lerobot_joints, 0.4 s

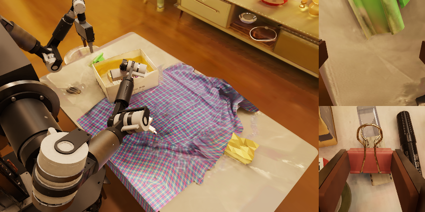R joints 152 -117 -129 -31 38 60 -29, 547 189 38, 27 53 -80, 92 -38 5, 31. L joints -120 -89 103 -109 -14 139 -21, 480 461 132, -4 -2 -100, 0 -100 2, 74. Camera 12 -788 1014, 42 52 -75, 77 -63 0
{"right_j1.pos": 152.4, "right_j2.pos": -116.7, "right_j3.pos": -129.2, "right_j4.pos": -31.0, "right_j5.pos": 37.9, "right_j6.pos": 59.5, "right_j7.pos": -29.1, "right_grip.pos": 42, "left_j1.pos": -119.8, "left_j2.pos": -88.8, "left_j3.pos": 103.2, "left_j4.pos": -109.1, "left_j5.pos": -13.7, "left_j6.pos": 139.0, "left_j7.pos": -20.8, "left_grip.pos": 100}

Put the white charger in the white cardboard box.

{"right_j1.pos": 152.4, "right_j2.pos": -116.4, "right_j3.pos": -131.0, "right_j4.pos": -31.3, "right_j5.pos": 38.8, "right_j6.pos": 58.8, "right_j7.pos": -28.5, "right_grip.pos": 56, "left_j1.pos": -119.8, "left_j2.pos": -88.8, "left_j3.pos": 103.2, "left_j4.pos": -109.1, "left_j5.pos": -13.7, "left_j6.pos": 139.0, "left_j7.pos": -20.8, "left_grip.pos": 100}
